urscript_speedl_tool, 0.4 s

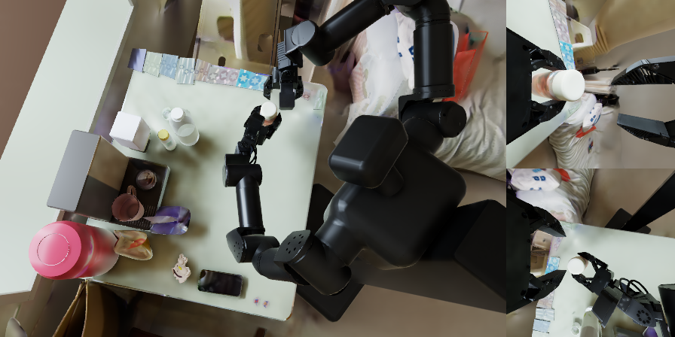R 101 1180 560, 1 100 0, -100 1 1, 82. L 67 1308 560, 42 43 80, 88 1 -47, 65. Camera 1457, 0 97 25, 100 0 0

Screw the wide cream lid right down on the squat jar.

speedl(in_tool([0.003, -0.002, -0.014, 0.01, 0.00, 0.00]), a=5) # right
rq_move(52) # right
speedl(in_tool([-0.115, -0.169, -0.159, 0.55, 0.00, -0.27]), a=5) # left
rq_move(197) # left
